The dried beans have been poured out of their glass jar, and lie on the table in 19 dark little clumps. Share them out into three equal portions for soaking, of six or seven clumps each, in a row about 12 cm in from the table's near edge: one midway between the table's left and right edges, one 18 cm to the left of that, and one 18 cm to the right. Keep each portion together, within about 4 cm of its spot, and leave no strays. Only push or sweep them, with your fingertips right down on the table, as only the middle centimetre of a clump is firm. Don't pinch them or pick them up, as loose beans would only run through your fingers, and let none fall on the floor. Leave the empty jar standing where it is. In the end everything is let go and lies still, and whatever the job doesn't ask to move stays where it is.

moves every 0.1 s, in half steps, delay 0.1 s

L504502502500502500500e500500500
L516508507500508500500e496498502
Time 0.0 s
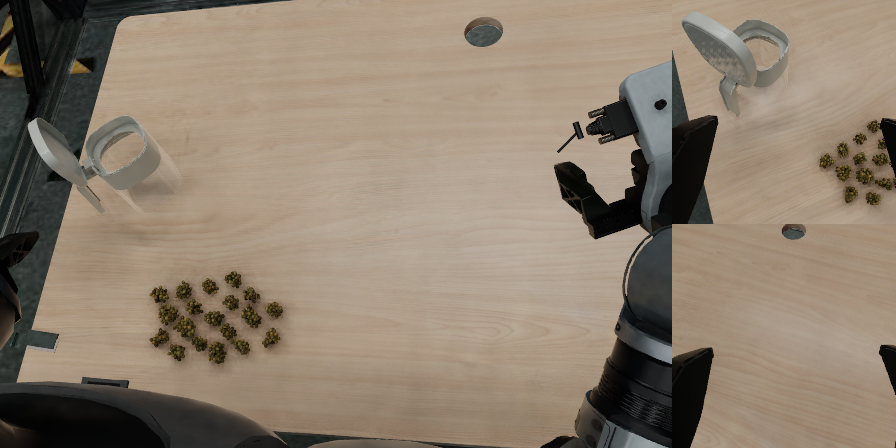C562 R531625320474561575596506528082e518609252 L395625318539558571588498453082e397613250

L531516516502518500500e492496504
L549522523502528500500e488492503
L567532524504534498500e486490505
L581538522504536494500e484490505
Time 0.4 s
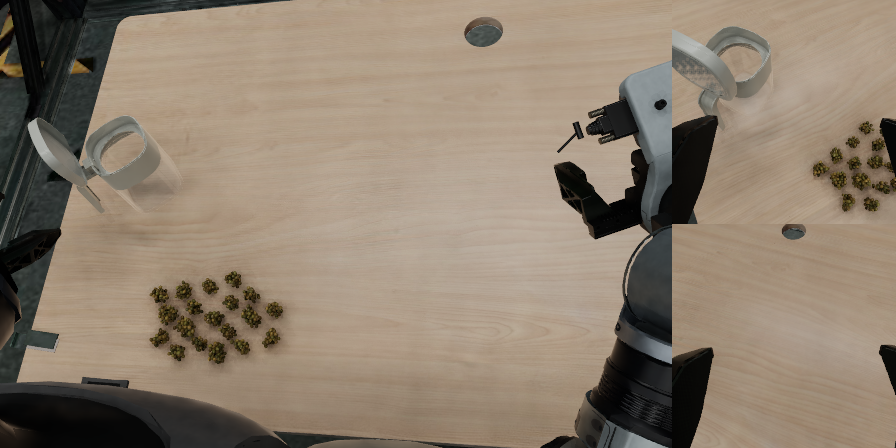C562 R531625320474561575596506528082e518609252 L402629322548558566581499442082e396612251

L589544517505534490500e484488505
L592548509503530484500e482486507
L588552501501524480500e482486505
L576554494499514478500e482484507
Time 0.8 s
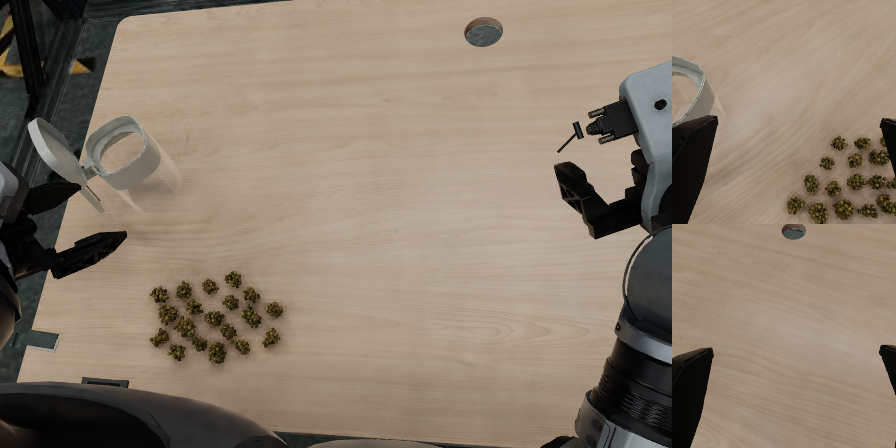C562 R531625320474561575596506528082e518609252 L417638324563553556569495427082e393610252

L561558487495504478500e482484505
L541562482491492477500e482484505
L517564481489482481500e484484503
L495564480489476487500e486486503
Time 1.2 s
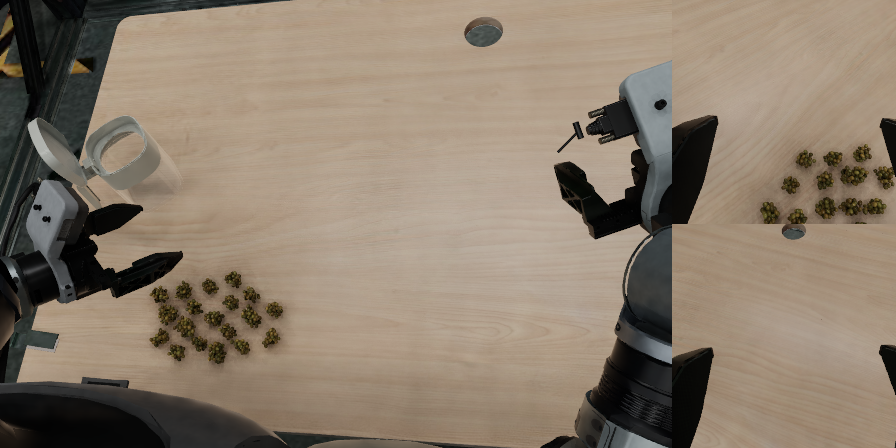C562 R531625320474561575596506528082e518609252 L425649321568549555569484429082e389607253

L477562479488472495500e488486501
L465556480488470499500e488486501
L459548482490472503500e490488501
L463536486492478504500e492492502
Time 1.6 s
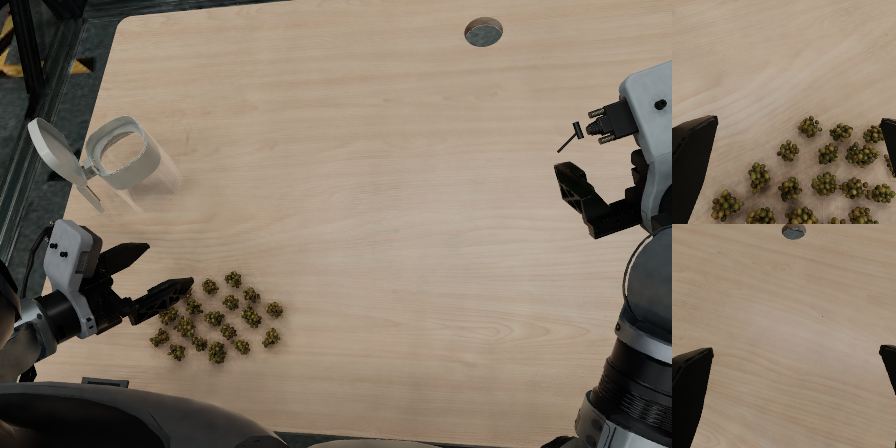C562 R531625320474561575596506528082e518609252 L420659317559553562579479443082e387605253

L472524490496486504500e496494500
L482510497498492502500e498498500
L490502499
L494500502
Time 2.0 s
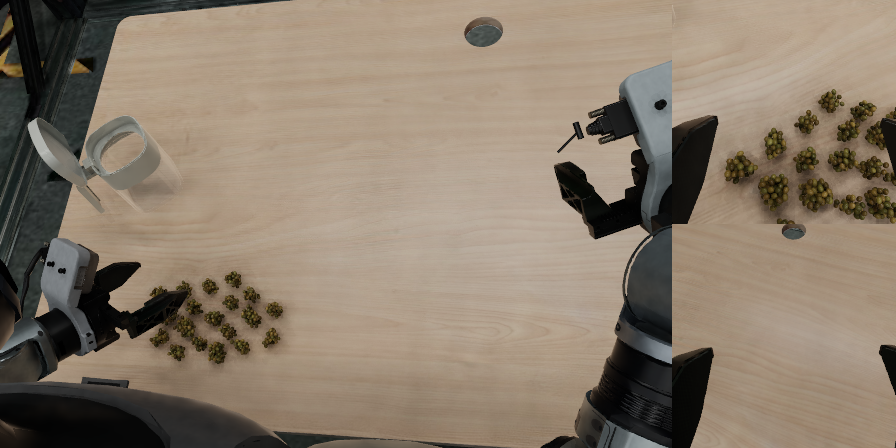C562 R531625320474561575596506528082e518609252 L417663315555555563582478448082e387604253

L494498504
L494498504
L494498504
L496498504
L496498504
L498498502
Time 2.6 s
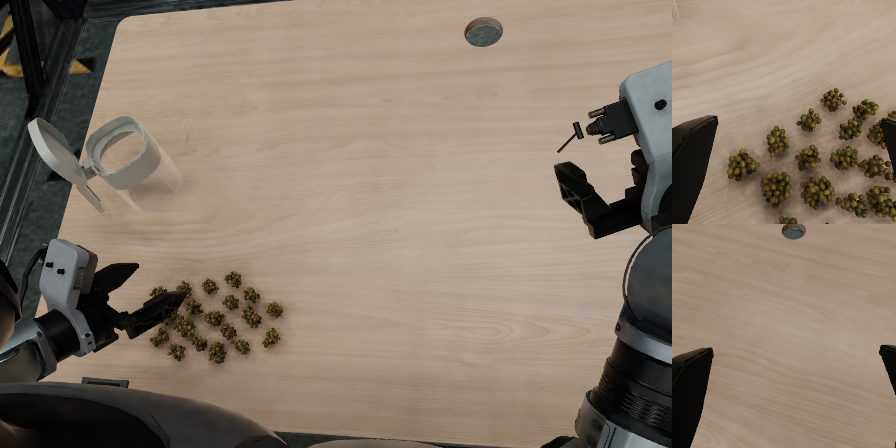C562 R531625320474561575596506528082e518609252 L416662316554555564583478448082e387604253

hold
hold
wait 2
L500504492504488508500
L499508486505476518500
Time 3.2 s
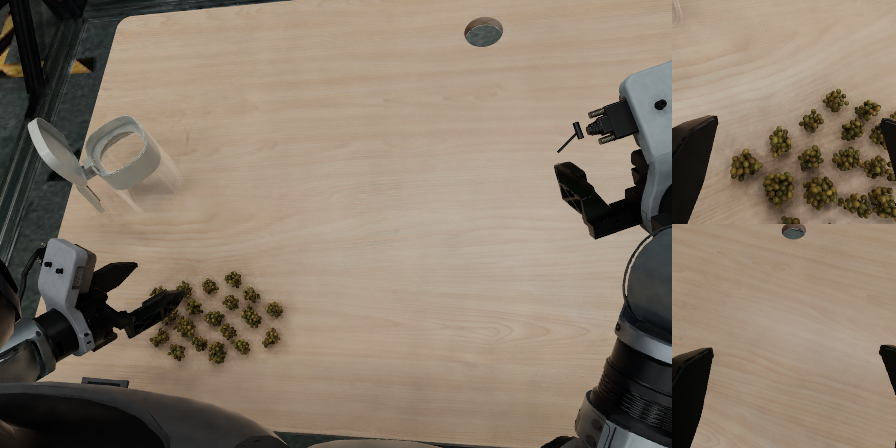C562 R531625320474561575596506528082e518609252 L416663316551555566585480451082e387604251

L505508480507470522500
L507510480507468524500
L509512478507468524500
L507516476507470524500
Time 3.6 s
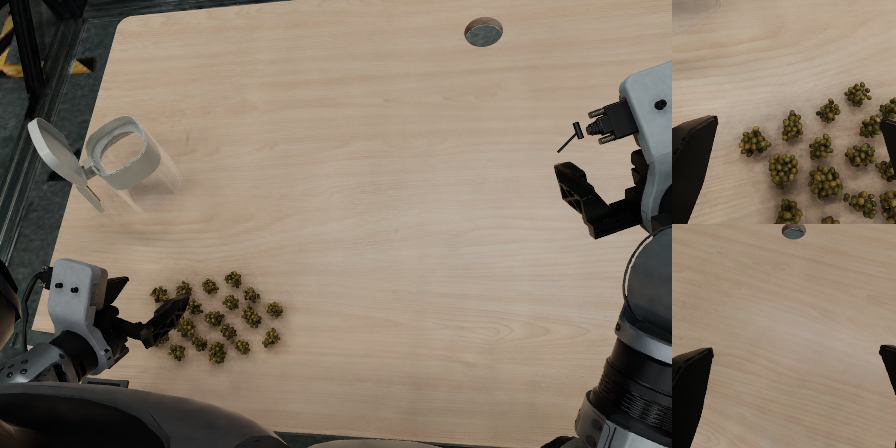C562 R531625320474561575596506528082e518609252 L415664312527558577595495470082e389606246

L507516474507470524500
L507518474507470524500
L507518474507470526500
L508520472505470526500
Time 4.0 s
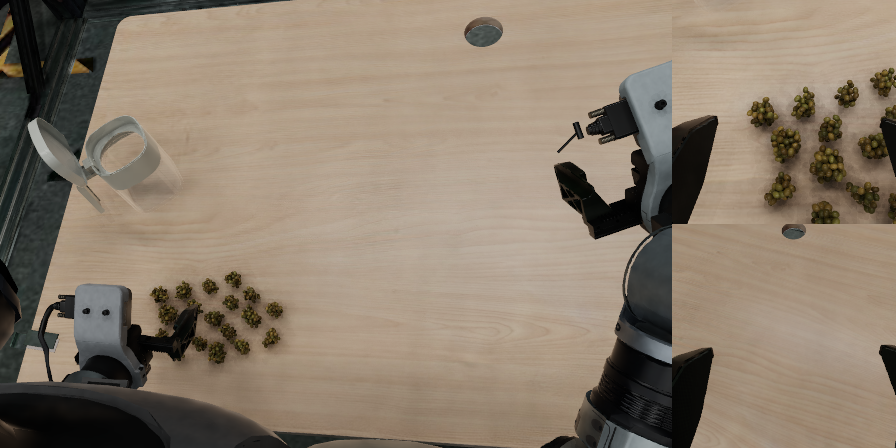C562 R531625320474561575596506528082e518609252 L415667309501557582599510492082e395610242

L505518474503478522500
L507514480503484518500
L509520490501494510500
L512526501
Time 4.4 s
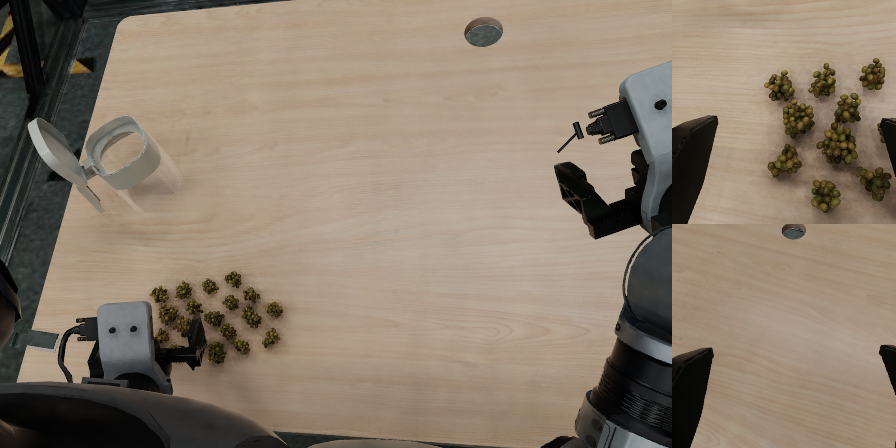C562 R531625320474561575596506528082e518609252 L414670306484554582598521506082e402613241

L512532503
L514534501
L524524507500512500500
L533512514500518500500
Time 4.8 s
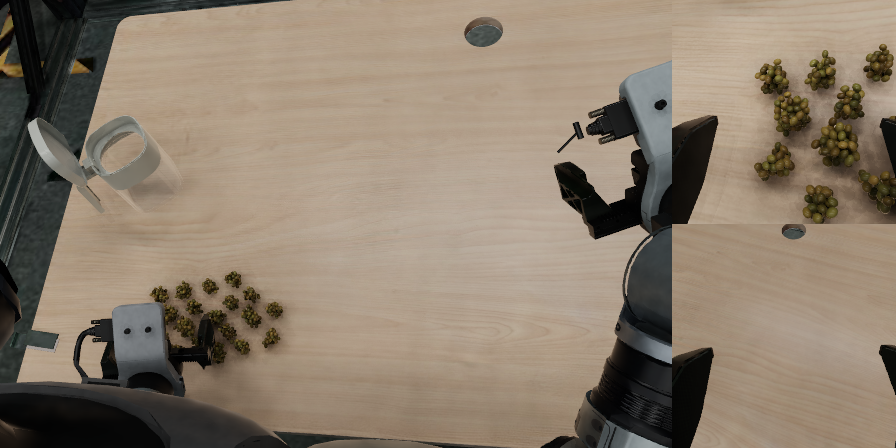C562 R531625320474561575596506528082e518609252 L414675308484554582597522505082e405616244

L557504519498526500500
L579504518498530500500
L589506515496532500500
L594506511498532500500
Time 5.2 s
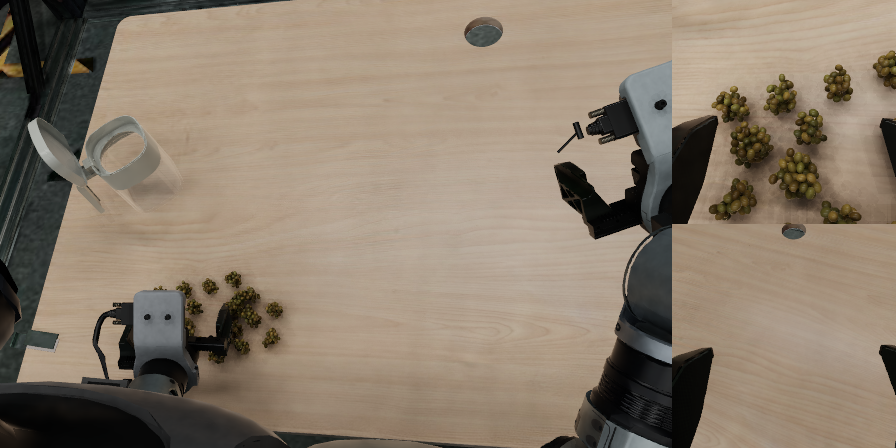C562 R531625320474561575596506528082e518609252 L423675313494553584597522493082e406617248

L594506505496532500500
L596506503498532500500
L594504501498534500500
L596504499498536500500
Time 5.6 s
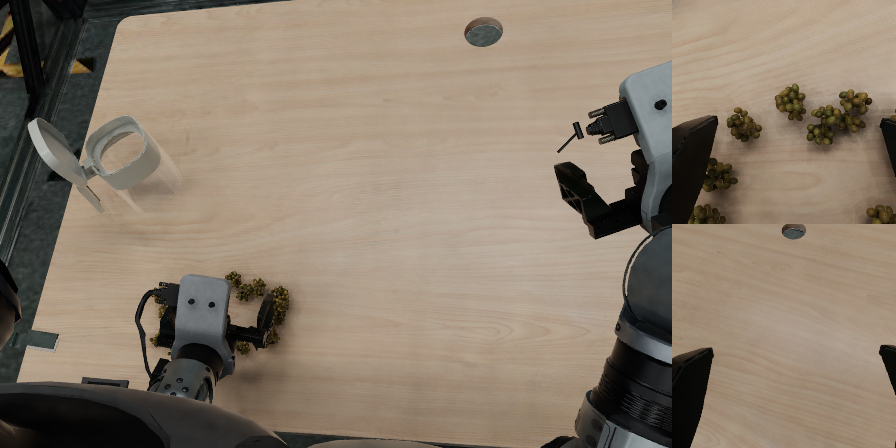C562 R531625320474561575596506528082e518609252 L437675316507554584595521478082e410619252

L596504497498538502500
L599504493498540502500
L597504489498542502500
L595504485498544500500
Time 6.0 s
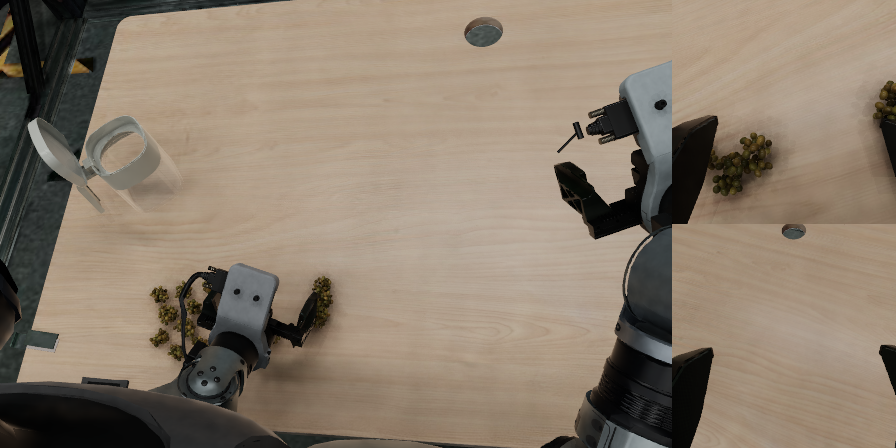C562 R531625320474561575596506528082e518609252 L450675317523554581589522459082e413619256

L591502483500546500500
L587502481500546500500
L583500477500546500500
L582502474498546500500
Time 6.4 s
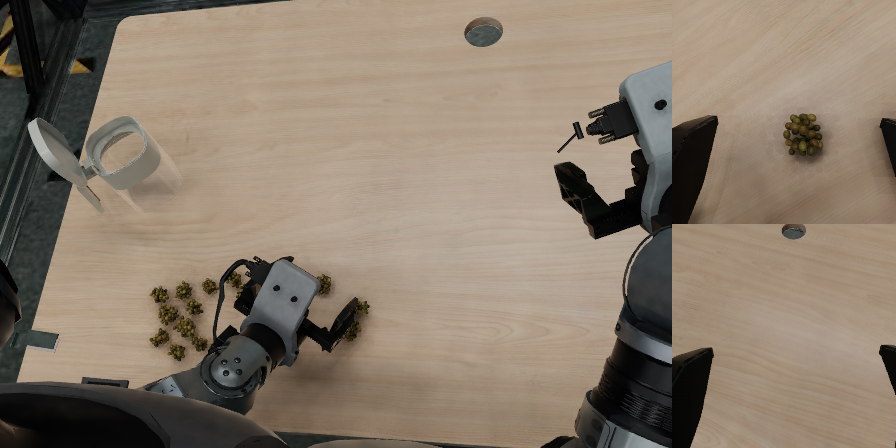C562 R531625320474561575596506528082e518609252 L463676316542555573577522440082e416620261

L568502472498536500500
L556502471500526500500
L535486476500516500500
L521472483500512502500
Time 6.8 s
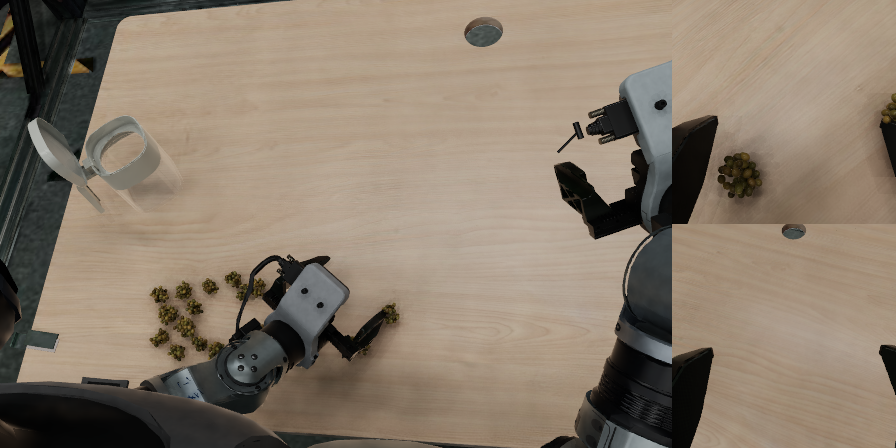C562 R531625320474561575596506528082e518609252 L470676313552555566567521429082e416619262

L500458492500508500500
L492450502502506498500
L470464502496500492500
L454476503491496485500
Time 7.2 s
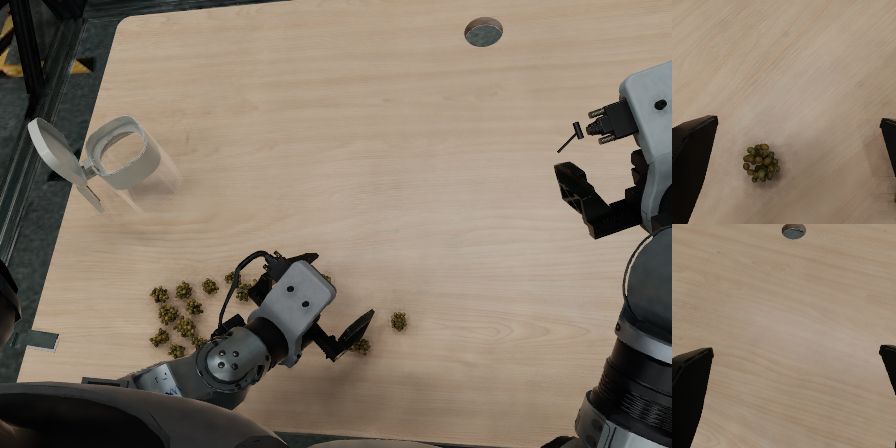C562 R531625320474561575596506528082e518609252 L465670313552556565566522428082e410618261

L466486502493496486500
L464486504493494482500
L454490501491492481500
L460490504493494486500
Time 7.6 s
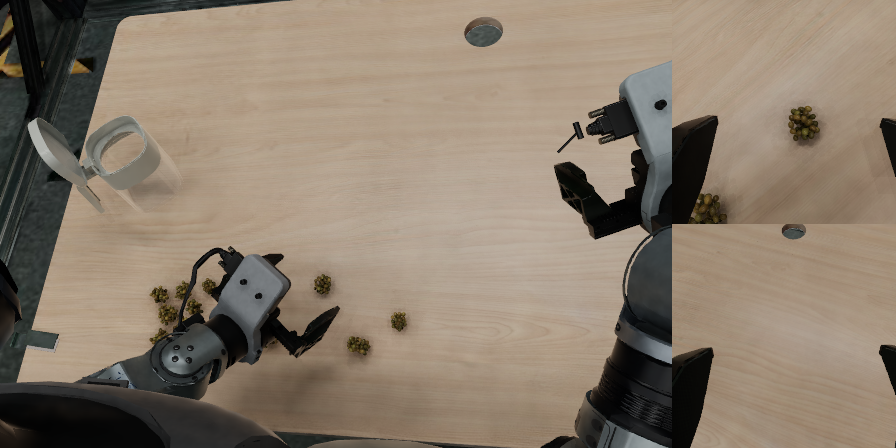C562 R531625320474561575596506528082e518609252 L454670314552557564572512431082e403616258

L462488506493494484500
L450492503491492483500
L456496504493492488500
L454496505493492486500
